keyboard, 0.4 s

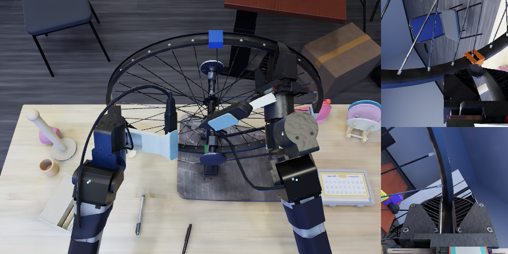R 160 486 448, 0 -30 95, 41 -87 -27, 18. L -218 714 424, -17 48 86, -3 87 -49, 28. Camera 1117, -2 88 48, 100 3 0

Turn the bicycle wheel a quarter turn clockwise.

R> x4 L> r7 s5 x6
